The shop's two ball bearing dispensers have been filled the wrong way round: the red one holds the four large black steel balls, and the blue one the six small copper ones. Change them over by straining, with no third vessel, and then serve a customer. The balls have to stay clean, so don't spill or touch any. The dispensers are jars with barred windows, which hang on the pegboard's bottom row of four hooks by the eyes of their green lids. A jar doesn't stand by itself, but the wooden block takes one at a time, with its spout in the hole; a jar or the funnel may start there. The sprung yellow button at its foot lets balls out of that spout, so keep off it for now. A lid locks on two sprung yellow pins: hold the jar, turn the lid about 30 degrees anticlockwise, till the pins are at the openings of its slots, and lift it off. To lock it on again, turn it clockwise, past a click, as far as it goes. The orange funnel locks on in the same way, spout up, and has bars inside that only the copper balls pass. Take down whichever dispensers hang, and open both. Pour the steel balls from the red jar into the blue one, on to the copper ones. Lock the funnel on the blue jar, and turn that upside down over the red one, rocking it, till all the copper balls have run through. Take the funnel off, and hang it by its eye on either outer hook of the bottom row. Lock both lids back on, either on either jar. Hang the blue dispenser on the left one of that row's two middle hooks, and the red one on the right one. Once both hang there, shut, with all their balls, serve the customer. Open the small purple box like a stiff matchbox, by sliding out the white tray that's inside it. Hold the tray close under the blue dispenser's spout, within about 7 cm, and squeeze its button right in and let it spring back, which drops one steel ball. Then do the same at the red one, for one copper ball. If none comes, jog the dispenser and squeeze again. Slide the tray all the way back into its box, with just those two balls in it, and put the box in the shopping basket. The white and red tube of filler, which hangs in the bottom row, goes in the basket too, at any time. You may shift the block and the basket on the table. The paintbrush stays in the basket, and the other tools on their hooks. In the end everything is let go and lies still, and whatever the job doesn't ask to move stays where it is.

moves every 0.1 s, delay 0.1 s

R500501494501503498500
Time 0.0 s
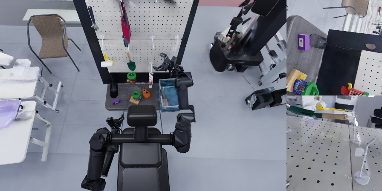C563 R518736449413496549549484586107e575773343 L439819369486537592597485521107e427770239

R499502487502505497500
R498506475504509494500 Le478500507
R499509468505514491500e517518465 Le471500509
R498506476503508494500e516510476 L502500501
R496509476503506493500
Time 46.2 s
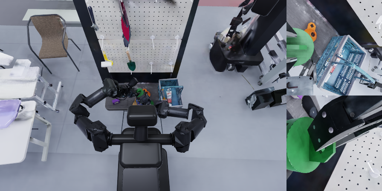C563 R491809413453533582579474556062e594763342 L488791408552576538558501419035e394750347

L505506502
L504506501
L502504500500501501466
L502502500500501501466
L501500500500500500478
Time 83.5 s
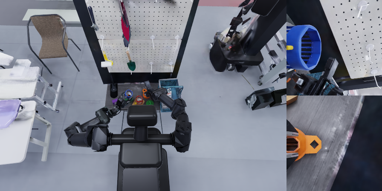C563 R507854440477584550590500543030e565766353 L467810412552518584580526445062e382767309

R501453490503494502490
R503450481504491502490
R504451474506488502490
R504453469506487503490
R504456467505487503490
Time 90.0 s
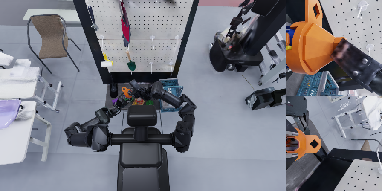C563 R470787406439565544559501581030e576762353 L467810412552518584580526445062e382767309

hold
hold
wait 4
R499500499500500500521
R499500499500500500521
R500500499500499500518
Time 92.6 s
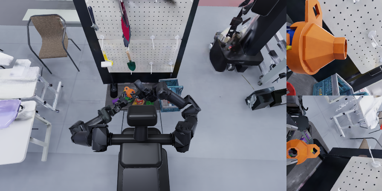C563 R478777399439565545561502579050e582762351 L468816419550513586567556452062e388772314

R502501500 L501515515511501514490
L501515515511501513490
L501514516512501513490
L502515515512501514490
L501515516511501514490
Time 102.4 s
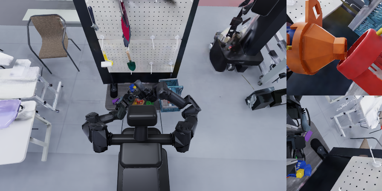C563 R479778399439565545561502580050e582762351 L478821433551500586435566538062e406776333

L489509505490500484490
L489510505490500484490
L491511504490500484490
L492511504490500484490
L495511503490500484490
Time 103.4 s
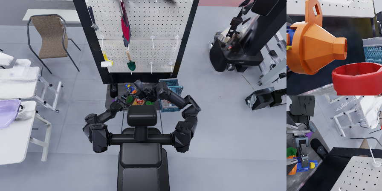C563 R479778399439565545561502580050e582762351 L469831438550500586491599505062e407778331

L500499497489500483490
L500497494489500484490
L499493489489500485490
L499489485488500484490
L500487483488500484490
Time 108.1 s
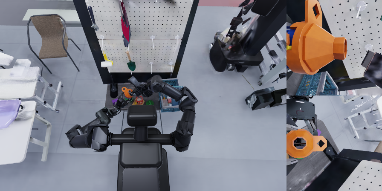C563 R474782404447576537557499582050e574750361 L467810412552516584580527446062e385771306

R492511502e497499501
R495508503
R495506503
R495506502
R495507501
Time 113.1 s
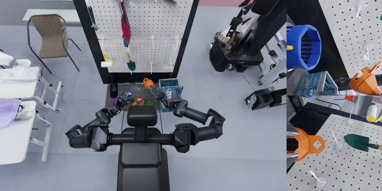C563 R516778413445513582577469556030e616751322 L467810412552516584580526445062e385771306

R532509502508513511490
R531509502508513511490e494519485
R530509503508513511490e491522487
R532507505509513511490
R533507506509513511490
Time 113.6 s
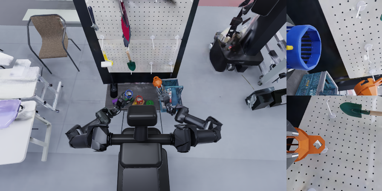C563 R535780416468486594594481529030e614760315 L467810412552516584580526445062e385771306

R534510509508512510490
R532511511507510509490
R529510511506509507490
R523508510505507506490
R518506508504505505490
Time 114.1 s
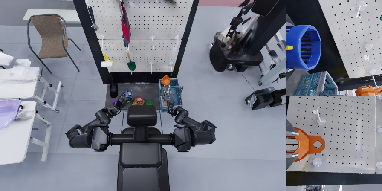C563 R550785421488471595599493511030e607769314 L467810412552516584580526445062e385771306

R515504507503505503490
R513503506502504503490
R510502505502503503490
R508502504502502502490
R507501504502502502490
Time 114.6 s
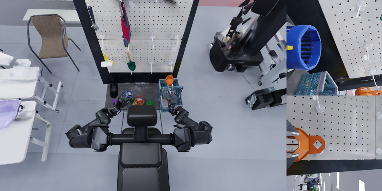C563 R556787423495466594600498505030e603772315 L467810412552516584580526445062e385771306

R507501504502502502490
R506501503501502502490
R506500503501502501490
R504499502
R502499502
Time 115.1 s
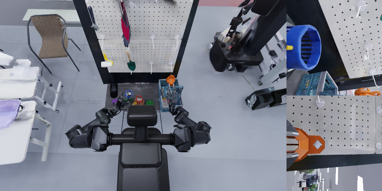C563 R558788424498465594600499502030e602774316 L467810412552516584580526445062e385771306

R500498501
R500498501
R500497501
R500497501
R500497501
R500497501
R500497501
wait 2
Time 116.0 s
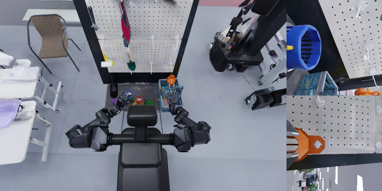C563 R559788424498465594600500502030e601774316 L467810412552516584580526445062e385771306

hold
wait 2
R500497503
R501494506501500501490
R501488511
R502486515
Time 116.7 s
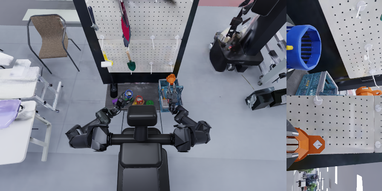C563 R559786426499464593600500502030e601774317 L467810412552516584580526445062e385771306

R502489517
R502494516502500500490
R501499511
R500502509
R500504509
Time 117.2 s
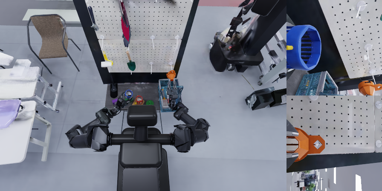C563 R559783434499463593600501502030e599774321 L467810412552516584580526445062e385771306

R501504508
R501503506
R501504504
R500506503
R500507502
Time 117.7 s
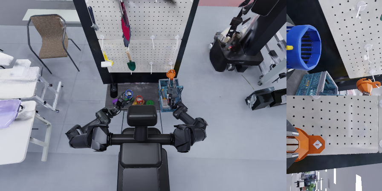C563 R559784436499463593600501502030e596776323 L467810412552516584580526445062e385771306

R500506502
R501503501
hold
hold
hold
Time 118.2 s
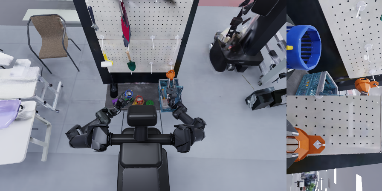C563 R559786437499463593600501502030e594776324 L467810412552516584580526445062e385771306

R500500500500500500524
R500500500500500500524
R500501500500500500520
R500501499500500500505
hold
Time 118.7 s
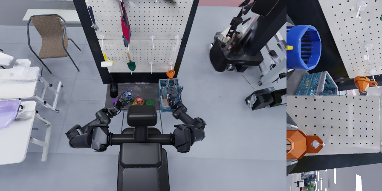C563 R559786437499462593600501502052e594776324 L467810412552516584580526445062e385771306

hold
hold
hold
hold
R500504491
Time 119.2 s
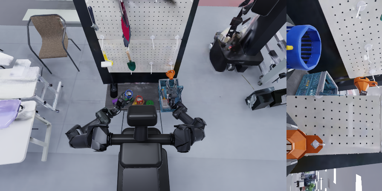C563 R559786437499462593600501502052e595776322 L467810412552516584580526445062e385771306

R500508482
R497514473496499499511
R493518468492498498511
R494514477494498498507
R489513482489498498500
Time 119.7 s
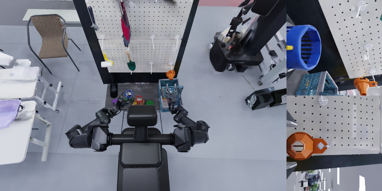C563 R557791426497468595600500503062e601774316 L467810412552516584580526445062e385771306

R484514482483497497500
R479513478482495497500
R479514479481496497500
R479517482481496497500
R479518485482495497500
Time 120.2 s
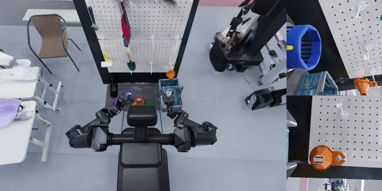C563 R549799417491501600599496509062e610766312 L467810412552516584580526445062e385771306

R480520488481496497500
R480520491482496497500
R479520492482495497500e500499504
R480521492482496497500
R480519493482497497500
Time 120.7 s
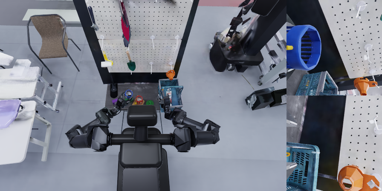C563 R539812411486536592598494518062e612763314 L467810412552516584580526445062e385771306

R479520493482496497500
R479517495483496497500
R480518495483496497500
R480520498483496497500
R482524500483497497500
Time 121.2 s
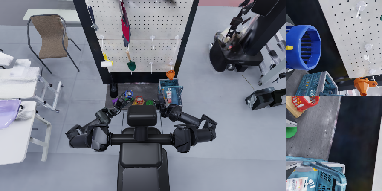C563 R529825405483567572596495527062e607765322 L467810412552516584580526445062e385771306

R482526504483497497500
R482528506483496497500
R489517506490498498500
R489518505491498498500
R488525503488497497500
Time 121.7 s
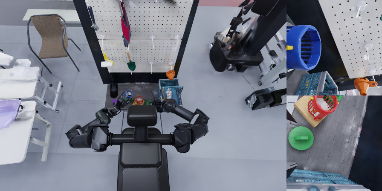C563 R522838406484584552595498532062e597769333 L467810412552516584580526445062e385771306

R488521504490498498500
R493516507494499499500
R495516506497499500500
R497514505498500499500
R497512503
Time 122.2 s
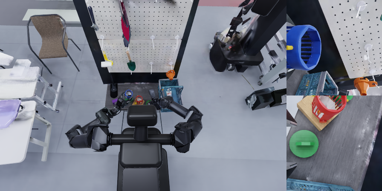C563 R518847408484589542594500535062e589770339 L467810412552516584580526445062e385771306

R497509503
R498508503499499500500
R498507503
R499507503498500499500
R498508502
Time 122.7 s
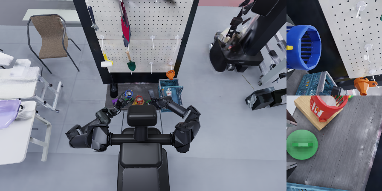C563 R517851409485590540594500535062e585771340 L467810412552516584580526445062e385771306

R498505502
R499503501
hold
hold
hold
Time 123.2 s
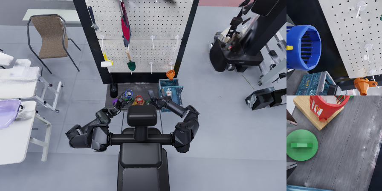C563 R516853410485591540594500535062e583771341 L467810412552516584580526445062e385771306

R499506503
R498512505
R498516506
R498515506
R499512505
R499509504
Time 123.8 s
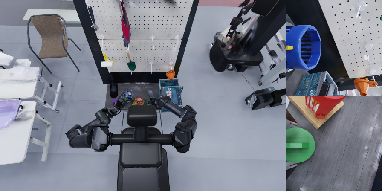C563 R515859412485591540594500535062e580772342 L467810412552516584580526445062e385771306

R499508503500499500500
R499507503
R500507503
R499506503
R499506502
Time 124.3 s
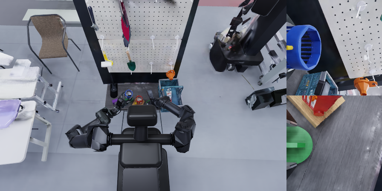C563 R515863414485591540593500536062e577773343 L467810412552516584580526445062e385771306

R499503501500500500460
R500501500500500500460
R500500500500500500460
R500500500500500500469
R500500500500500500481
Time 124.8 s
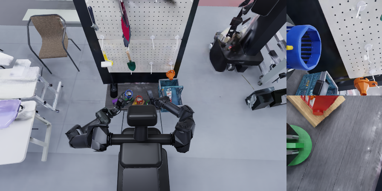C563 R515864414485590540593500536008e576773343 L467810412552516584580526445062e385771306

R500500500500500500493
R500500500500500500493
R500500500500500500493
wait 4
R500490500
R500480500
R496461497501496501493
R493449492503493501493
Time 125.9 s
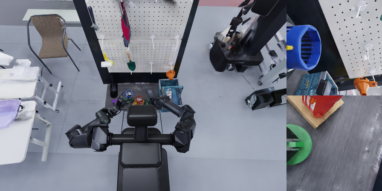C563 R514858413485591539593500537008e578772343 L467810412552516584580526445062e385771306

R487445486505490502493
R484447480505488503493
R483448478506486503493
R483447479506486502493
R481449483506485502493e510490502
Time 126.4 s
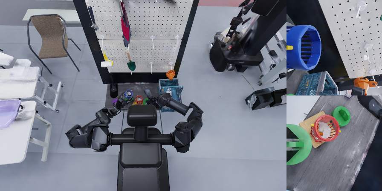C563 R506830402472587541583500556008e590765343 L467810412552516584580526445062e385771306

R479450489507484503493e506490505
R478453494508483503493
R477454497509481503493
R477454498509481503493
R478455497508482502493
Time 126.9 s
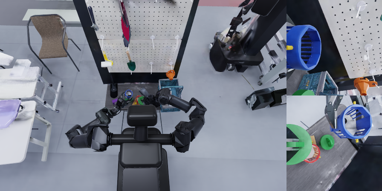C563 R496809398455580540563496578008e592759346 L467810412552516584580526445062e385771306

R477456497508482502493
R476456497508481503493
R476462502508481503493
R477468509509481502493
R479477513508484502493
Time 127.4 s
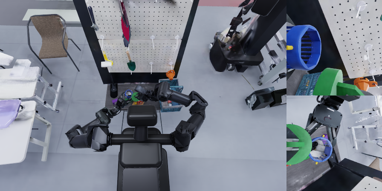C563 R482788397437572530530486594008e591748354 L467810412552516584580526445062e385771306

R484486515506487501493
R488493514504490501493
R492495510503494501493
R494501507502496500493
R494505506501496500493
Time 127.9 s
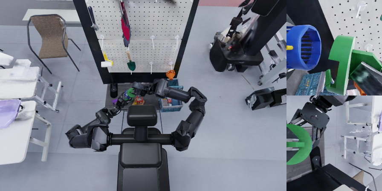C563 R476784403431568524514480597008e589743358 L467810412552516584580526445062e385771306

R494506505501497500493
R495505505501498500493
R495504504501498501493
R496504505501498501493
R496505504501498500493
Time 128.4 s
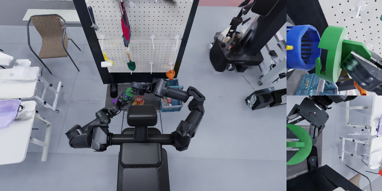C563 R473786405429567522510478597008e587743359 L467810412552516584580526445062e385771306

R497504502
R498501501
hold
hold
hold
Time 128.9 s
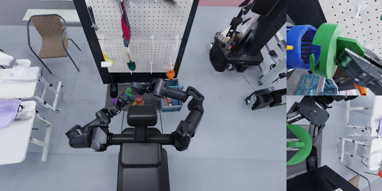C563 R472787406429567522509477597008e586743359 L467810412552516584580526445062e385771306

hold
R499502500
R499505499
R498508498
R498510497500500500493
R496508499
R495506501
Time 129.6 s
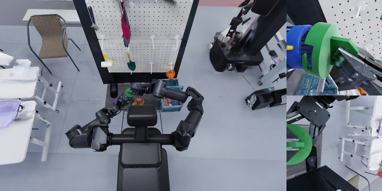C563 R471790405429567522509477597008e584744360 L467810412552516584580526445062e385771306

R495504502497500496493
R496504502494500492493
R495502503494500491493
R496503504495500491493
R498503502497500495493
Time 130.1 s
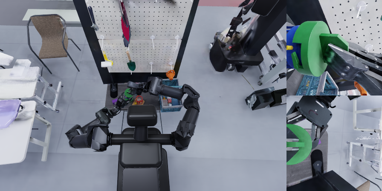C563 R469792406438577516506484599008e578742363 L467810412552516584580527446062e385771306

hold
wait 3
R500502500
R499504501499500499493
R498506501
R498507502
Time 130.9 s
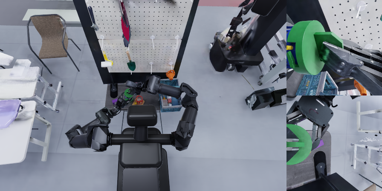C563 R469793407439578515506486599008e575741364 L467810412552516584580527446062e385771306

R499504501498503500493
R499502500498506501493
R500501500497512502493
R500500500497516503493
R499499499496517503493
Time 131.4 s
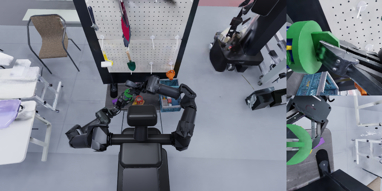C563 R468795407440578520519489598008e573744364 L467810412552517584580527446062e385771306

R499499499496518503493
R498500500496518504493
R498500500495518504493
R499500501495518504493
R498500501496518504493
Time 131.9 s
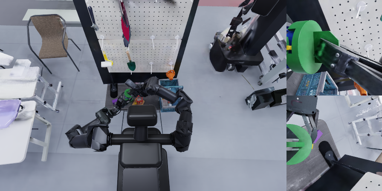C563 R468794407446577534550497587008e568756360 L467810412552516584580527446062e385771306

R498500500497511503493
R498500500499503502493e502500500
Re505495502
hold
hold
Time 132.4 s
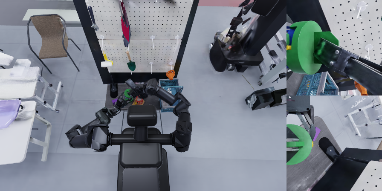C563 R468795407449577538560501580009e566760357 L466810412552517584580527446062e385771306

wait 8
R499499500500500501528
R499499500500500501528
R500499500500500500522
R501500500500500500506 L498502501
L498502501
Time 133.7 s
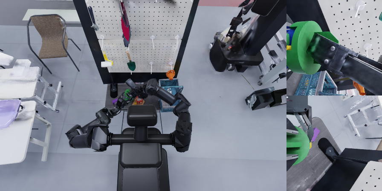C563 R468794407448576538560501580036e566760357 L467809412552516584579526445062e385771306

L498502501
hold
hold
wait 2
R505492496
R510485492
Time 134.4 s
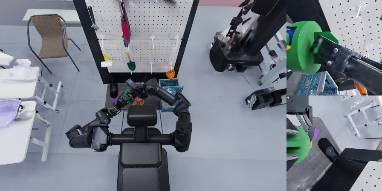C563 R468794407448577538560501580036e567760357 L467810412552516584580527445062e385771306

R519481490501501501540 L501498503500498499490
R525481487501502501540e528493496 L502497505500496499490
R521486490501502501540e526492497 L502496505500497499490
R523501496504503501523 L503493509500494497490
R527514495504505503511 L503492513499491496490
